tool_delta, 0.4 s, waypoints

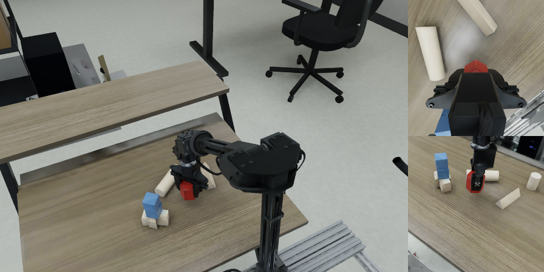R -32 608 468, 1 100 -1, 88 -2 -47, 40. Camera 668, 1 68 73, 100 -1 0

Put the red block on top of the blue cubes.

R491496447500500500494
